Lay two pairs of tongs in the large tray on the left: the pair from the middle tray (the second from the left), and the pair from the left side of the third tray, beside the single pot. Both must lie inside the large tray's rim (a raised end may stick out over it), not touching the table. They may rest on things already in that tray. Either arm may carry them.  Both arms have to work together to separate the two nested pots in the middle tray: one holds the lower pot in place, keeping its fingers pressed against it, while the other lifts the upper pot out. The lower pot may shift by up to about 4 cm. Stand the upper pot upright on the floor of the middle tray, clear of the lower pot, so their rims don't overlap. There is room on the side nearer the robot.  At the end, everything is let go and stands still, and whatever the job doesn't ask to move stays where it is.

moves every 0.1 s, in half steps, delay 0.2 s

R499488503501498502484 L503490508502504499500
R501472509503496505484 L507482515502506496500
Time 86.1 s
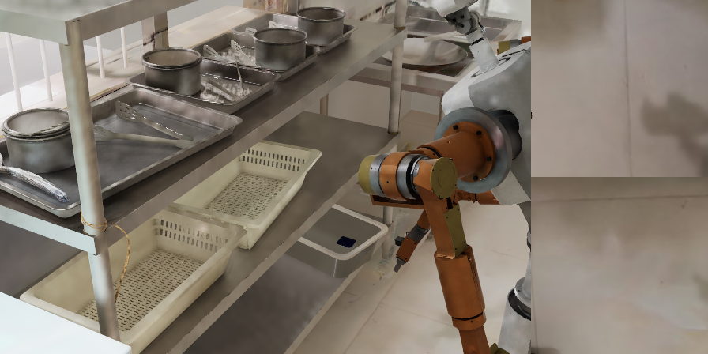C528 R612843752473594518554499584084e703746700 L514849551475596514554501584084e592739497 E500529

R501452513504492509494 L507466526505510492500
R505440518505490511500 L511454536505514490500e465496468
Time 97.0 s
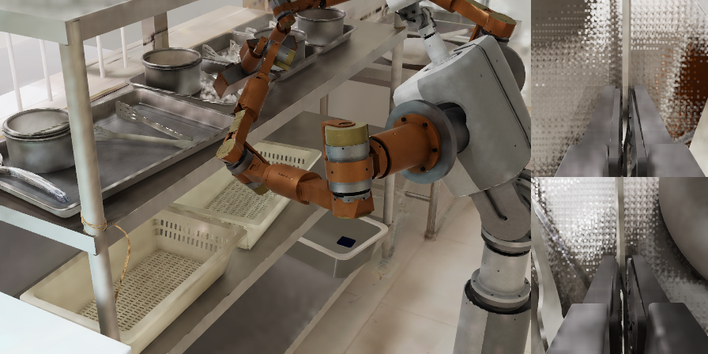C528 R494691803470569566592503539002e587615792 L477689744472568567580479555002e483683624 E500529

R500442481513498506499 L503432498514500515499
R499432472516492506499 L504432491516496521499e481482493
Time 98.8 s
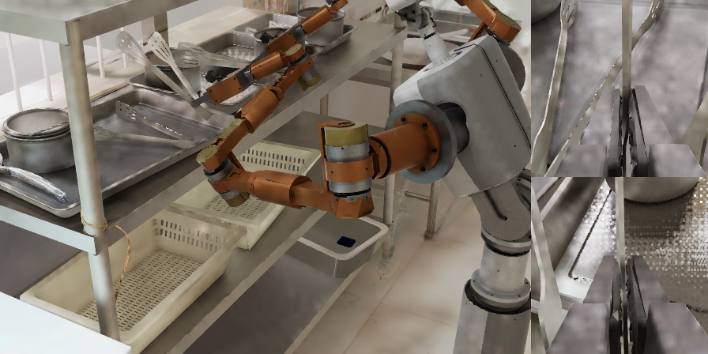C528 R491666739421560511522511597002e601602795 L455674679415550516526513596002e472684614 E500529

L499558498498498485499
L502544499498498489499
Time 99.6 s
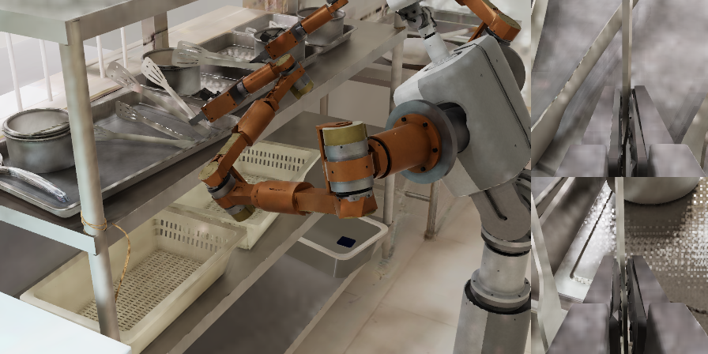C528 R491666739420560511522511597002e601602795 L453685678420559514525510596002e474692611 E500529

L500508500
L503508501
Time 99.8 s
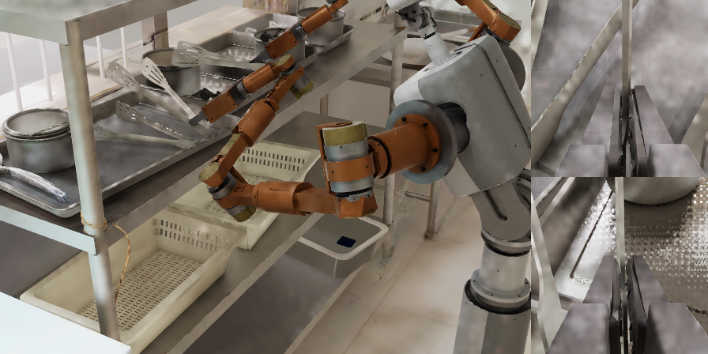C528 R491666739420560511522511597002e601602795 L453685678420558514525510596002e474692611 E500529

L503508501
L500508500
L500508500
L503508501
L503508501
L502506499
L502506499500500500515
L500508500500500500515
L501508502499500498506
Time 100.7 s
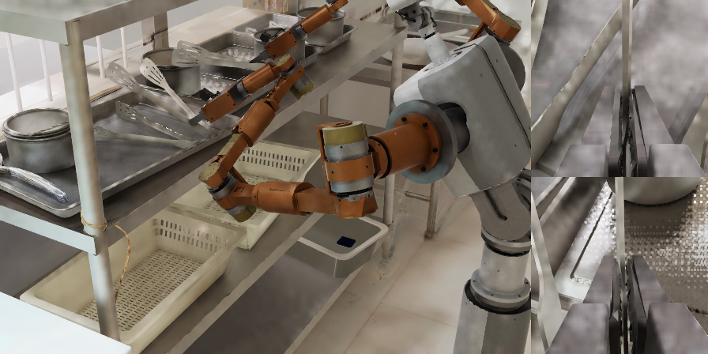C528 R491666738420560511522511597002e601602795 L454686678420559514525511596006e474692611 E500529

hold
hold
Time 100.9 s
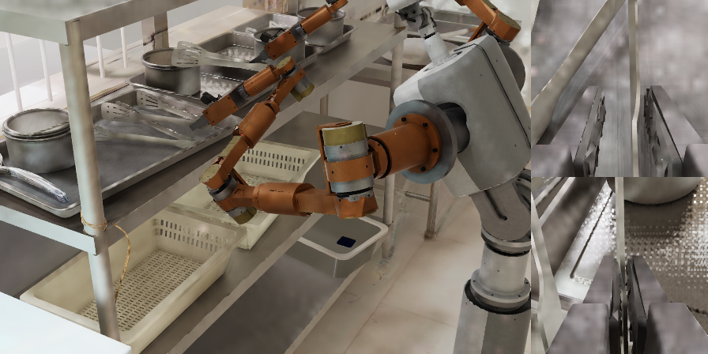C528 R491666738420560511522511597002e601602795 L454688678421560513525512596016e474693611 E500529

hold
L500490500501500502500
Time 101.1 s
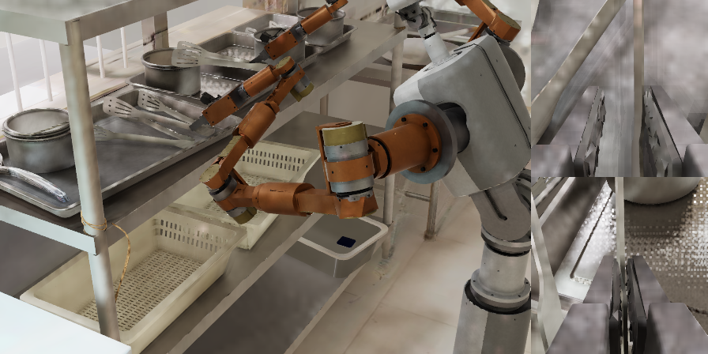C528 R491666738420560511522511597002e601602795 L454688678421560513525512596016e474693611 E500529

L500480500500500504500
L497456499503502508500
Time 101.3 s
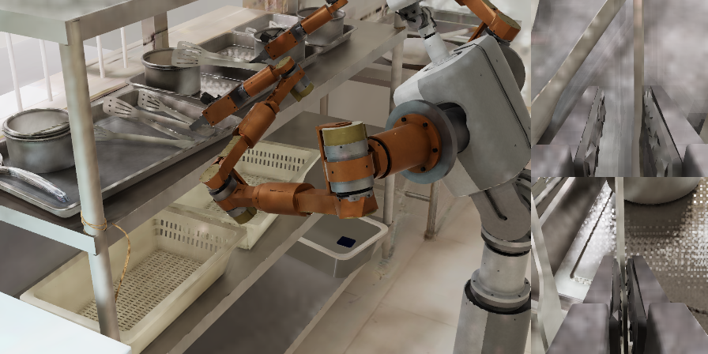C528 R491666738420560511522511597002e601602795 L454688678421560513525512596016e474693611 E500529

L497434499504502510500
R497502495499498498499 L488420496509500513500
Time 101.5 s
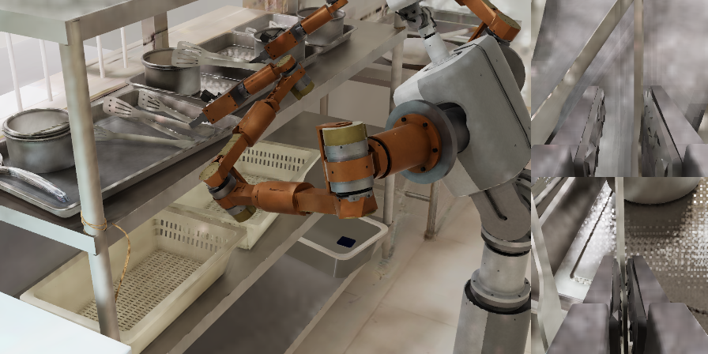C528 R491666738421560511522511597002e600602795 L454685678420558514525512596016e474691611 E500529

R492502488 L479414492514500515500
R489504483500496500499 L459406484525500517500
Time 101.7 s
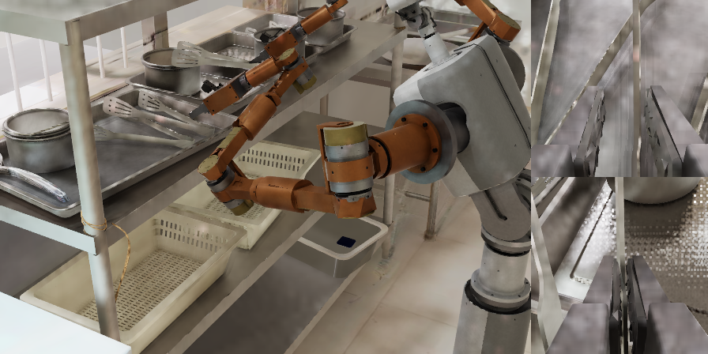C528 R491666738421560511522512597002e600602795 L454677678418555516525511596016e473687612 E500529

R486504478501494502499 L444398476535500521500
R481502470503492501499 L441408474533496519500e464492466
